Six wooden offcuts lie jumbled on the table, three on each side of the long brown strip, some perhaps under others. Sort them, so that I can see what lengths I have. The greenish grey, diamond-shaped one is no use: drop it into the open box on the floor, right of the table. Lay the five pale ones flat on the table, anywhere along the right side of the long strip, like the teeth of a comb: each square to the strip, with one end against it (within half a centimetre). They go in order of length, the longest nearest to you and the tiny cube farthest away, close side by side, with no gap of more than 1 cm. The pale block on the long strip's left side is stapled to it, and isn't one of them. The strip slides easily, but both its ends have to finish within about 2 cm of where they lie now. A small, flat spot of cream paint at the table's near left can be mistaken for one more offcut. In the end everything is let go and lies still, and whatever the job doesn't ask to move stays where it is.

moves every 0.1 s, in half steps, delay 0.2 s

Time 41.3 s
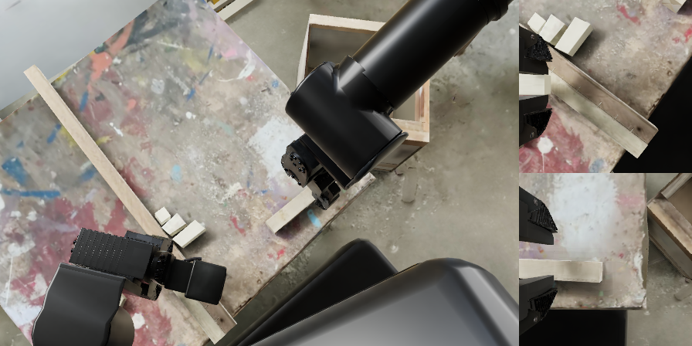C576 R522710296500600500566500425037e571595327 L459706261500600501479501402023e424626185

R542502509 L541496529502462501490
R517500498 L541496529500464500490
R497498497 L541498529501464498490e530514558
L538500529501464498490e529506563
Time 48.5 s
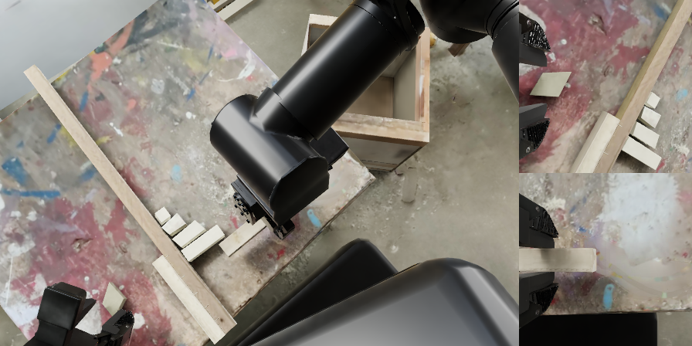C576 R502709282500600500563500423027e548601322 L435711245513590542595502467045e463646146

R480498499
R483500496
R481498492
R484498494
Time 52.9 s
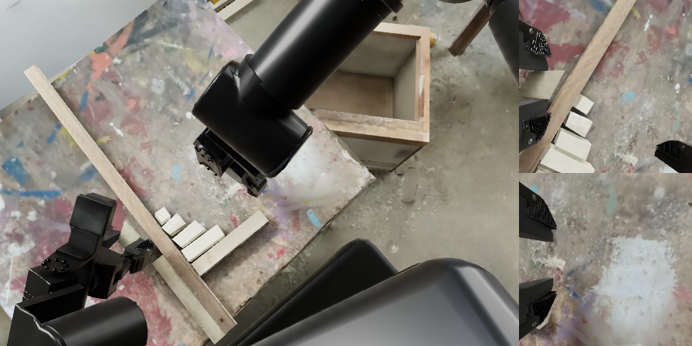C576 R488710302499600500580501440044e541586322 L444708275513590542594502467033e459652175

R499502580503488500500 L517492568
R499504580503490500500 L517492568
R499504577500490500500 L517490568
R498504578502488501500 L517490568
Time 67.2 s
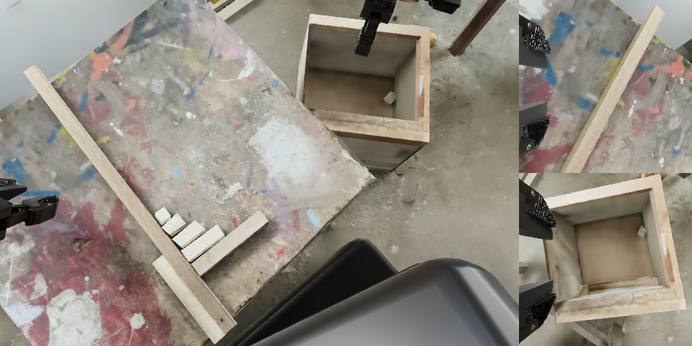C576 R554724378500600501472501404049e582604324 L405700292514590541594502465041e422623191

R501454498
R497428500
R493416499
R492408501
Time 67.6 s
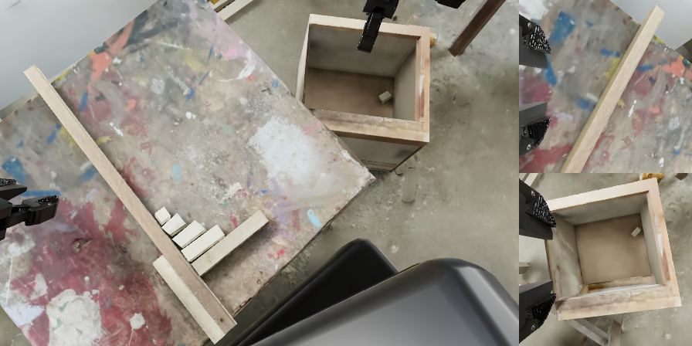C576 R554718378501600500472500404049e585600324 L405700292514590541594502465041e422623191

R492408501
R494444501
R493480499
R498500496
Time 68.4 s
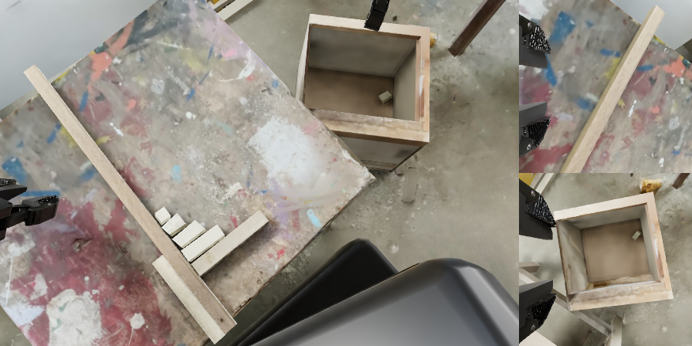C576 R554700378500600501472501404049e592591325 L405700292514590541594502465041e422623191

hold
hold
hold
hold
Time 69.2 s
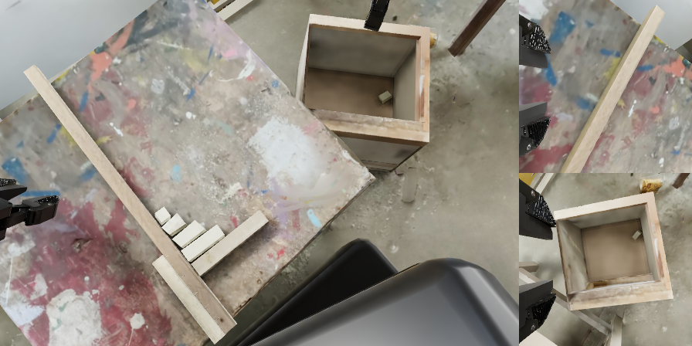C576 R553700378500600501472501404049e592591325 L405700292514590541594502465041e422623191

done
